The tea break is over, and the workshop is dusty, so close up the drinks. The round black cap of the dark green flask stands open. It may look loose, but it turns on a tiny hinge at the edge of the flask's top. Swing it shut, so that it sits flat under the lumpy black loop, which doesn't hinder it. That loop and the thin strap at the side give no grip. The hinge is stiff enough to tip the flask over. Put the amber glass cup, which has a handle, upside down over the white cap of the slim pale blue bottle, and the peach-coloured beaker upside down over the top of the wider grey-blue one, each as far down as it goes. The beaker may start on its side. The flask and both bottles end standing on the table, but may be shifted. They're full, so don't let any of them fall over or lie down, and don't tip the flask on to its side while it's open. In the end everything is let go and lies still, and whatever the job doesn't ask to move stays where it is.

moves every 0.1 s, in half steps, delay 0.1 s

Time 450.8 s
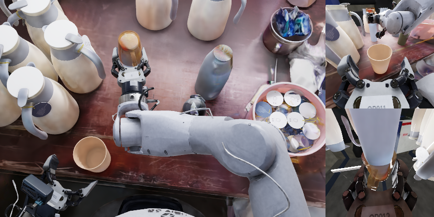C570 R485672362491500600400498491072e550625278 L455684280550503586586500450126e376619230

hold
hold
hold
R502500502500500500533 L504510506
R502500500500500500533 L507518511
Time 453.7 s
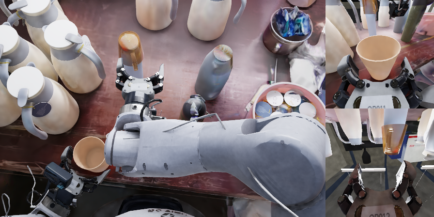C570 R496657343506524597400499506103e551593268 L461698289550504586586499450126e377636226

R519480488496502498500 L502502504
R521482488e504466476 L502500504
R521482486496502500500e502464472 L502502504
R523480486496504498500 L500502506
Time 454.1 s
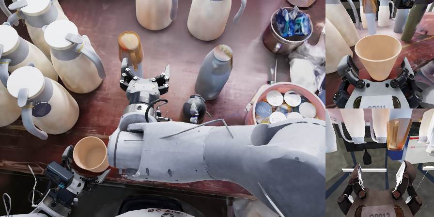C570 R500653340508527596400500508103e552586263 L461699290550504586586499450126e377638226

R521480488 L500502506
R521480488496502500500 L502500504
R521482486494502500500 L502500504
R521482486494502498500e510470471 L502502504
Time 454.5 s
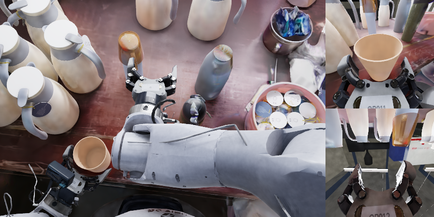C570 R504650338510530595400501510103e555580259 L461700290550504586586499450126e377638226

R521482486e505468467 L500500504500500500460
R523478490500502500500 L500498502500500500460
R525482490498502500500 L500498502500500500460
R523482490 L500498502500500500460
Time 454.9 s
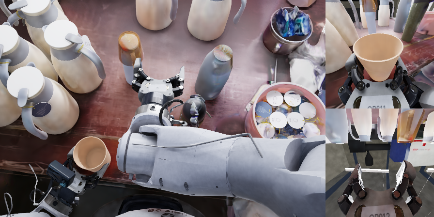C570 R508647335511532594401502511103e557576255 L461700290550504586586499450094e377639226

R523482488496500500500e509472467 L500498502500500500460
R523482488e505470461 L500498502502500500460
R525476492500502498500 L500498502502500500460
R525480490
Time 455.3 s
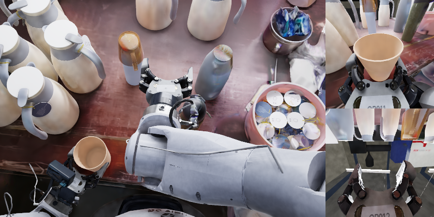C570 R512644333511534593401502511103e560571249 L461700291550504586586499450093e377639226

R523482490498500500500
R523484490e509476461
R523482492498500500500e500474454
R526478494
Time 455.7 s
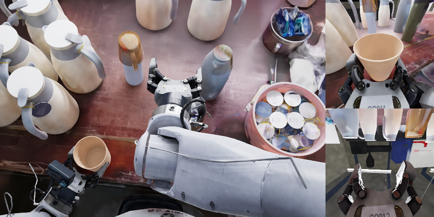C570 R518640331511536593401502511103e564568243 L461700291550503586586499450093e377639226

R525480492498500498500
R527482492e509482461
R525482492e502480454
R525478492
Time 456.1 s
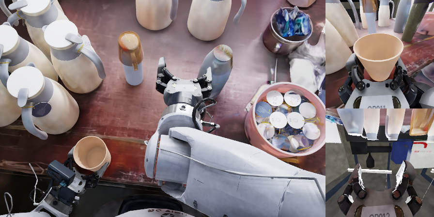C570 R522637330511537592401502511103e566565238 L461700291550503586586500450093e378639226

R525482492
R526482494
R528484494498498500500e509486459
R528484494e504486454
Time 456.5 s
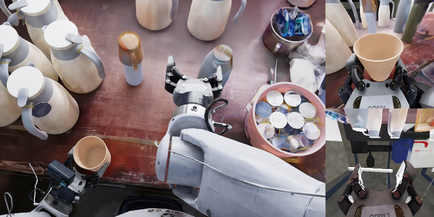C570 R526634329511537592401502511103e569562232 L461700291550503586586500450093e378639226

R530478494
R526480494
R526482494
R528482494500498500500e513494465
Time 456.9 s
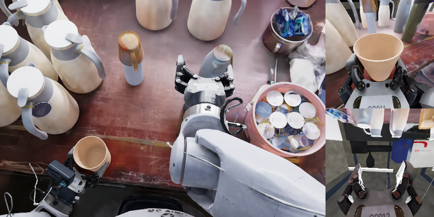C570 R532630327510537592401503510103e571560224 L461700291550503586586500450093e378639226

R528484494e511494461
R530480496
R528482496500498502500
R526482494
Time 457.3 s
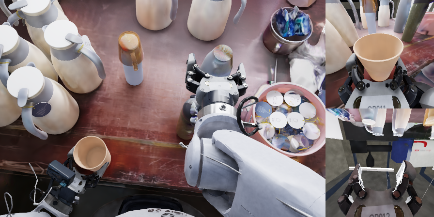C570 R537626326508537592400503508103e575560218 L461700291550503586586500450093e378639226

R526484494e518500471
R526484494502498500500e516500469
R528482496
R528484494500498502500
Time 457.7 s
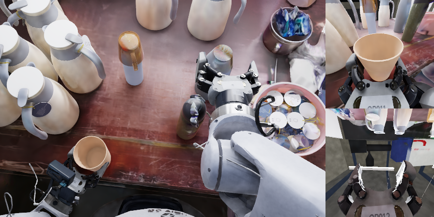C570 R542623325507537593400502507103e579560214 L461700291550503586586500450093e378639226

R516490497
R516490497
R520488496502498500500
R526482498502496500500
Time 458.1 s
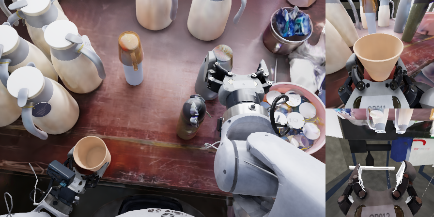C570 R545620325506536593400502505103e584560210 L461700291550503586586500450093e378639226

R528484496
R528482496502498502500
R526484496502496502500
R526486496
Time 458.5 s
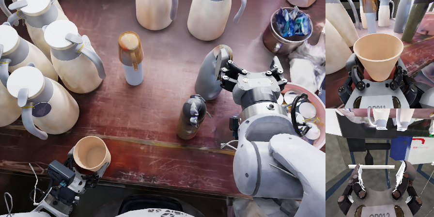C570 R549617324503535593400502503103e588562206 L461700291550503586586500450093e378639226

R526484496502498502500
R526482496502496502500
R528484496502496502500
R528482498502496502500
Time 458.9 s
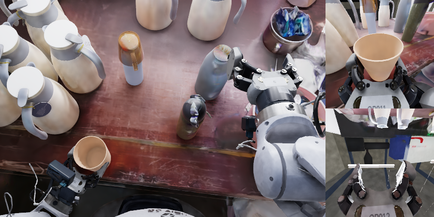C570 R555613324500534594400501500103e593564201 L461700291550503586586500450093e378639226

R526484498
R526484498502496502500
R526480498504496502500
R528482498502498502500
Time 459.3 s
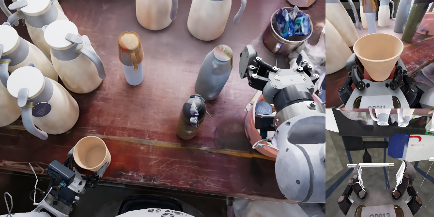C570 R559610323497533594400501497103e597566197 L461700291550503586586500450093e378639226

R526484496502496502500
R518488499
R516490499
R514488499502496502500
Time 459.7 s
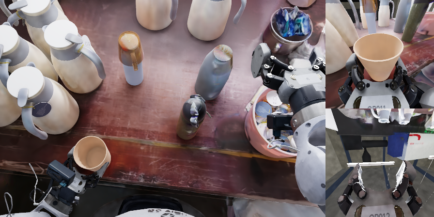C570 R563608323495532595400500495103e600568193 L461700291550503586586500450093e378639226

R518484499e521516488
R520488498502498502500
R516488499
R514490499502496502500
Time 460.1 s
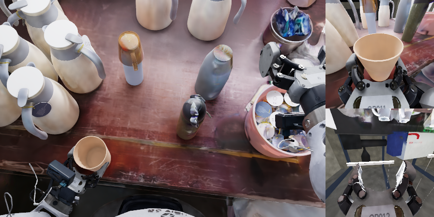C570 R566606322493531595400500493103e603571191 L461700291550503586586500450093e378639226

R512488501
R514492501
R510490499
R510492499502498502500
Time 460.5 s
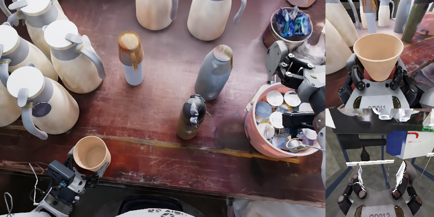C570 R568604322491530595400499491103e604572190 L461700291550503586586500450093e378639226

R508492499
R510494499
R508492499500498500500
R510492499502496500500
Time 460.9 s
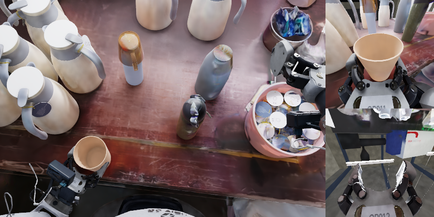C570 R570603322490529595401499490103e605573189 L461700291550503586586500450093e378639226

R510492499
R510494499
R508492499
R510492501502498502500
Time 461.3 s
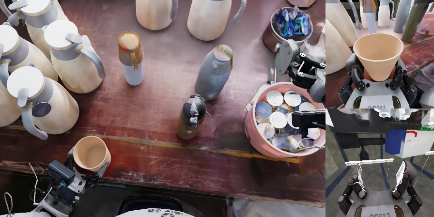C570 R571602322489529595401499488103e606574188 L461700291550503586586500450093e378639226

R508494501
R506496500
hold
hold
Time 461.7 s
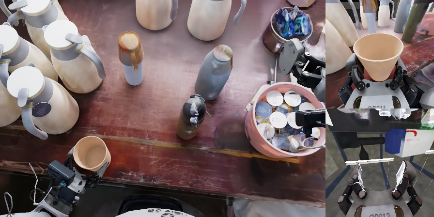C570 R573601322488528595401498488103e607575187 L461700291550503586586500450093e377638226

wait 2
L513480509502504502490
L525458516504510504490
L545438533509512507490
L560434543509512509490
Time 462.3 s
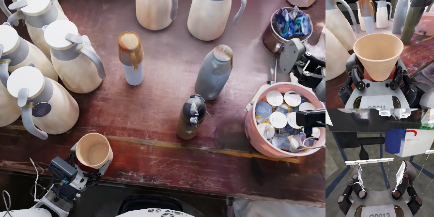C570 R573601322487528595401498487103e607575187 L466694294555504584584504445093e377637227

L570426551513510509490
L572426555515508511490
L577426556515508511490
L579424556515508511490
